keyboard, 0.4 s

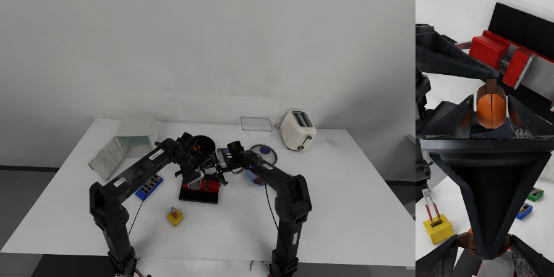R 0 673 406, -94 27 -23, -23 2 97, 48. L -9 668 409, 48 87 10, -84 49 -21, 32. Camera 824, 2 73 68, 100 -3 0

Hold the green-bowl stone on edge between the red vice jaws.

R> x5 L> s1 x17
